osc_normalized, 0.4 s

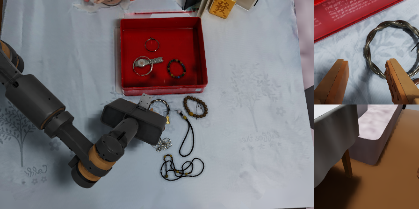R 352 -427 95, 93 0 -38, 0 -100 2, 72. L 573 74 51, 40 33 -85, 65 -76 0, 25. Camera 501 -93 762, 15 22 -96, 90 -44 3

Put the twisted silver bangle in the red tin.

[0.000, 0.000, 0.000, 0.000, 0.000, 0.000, -1.00, 0.054, 0.053, -0.110, 0.000, 0.000, 0.000, 0.31]
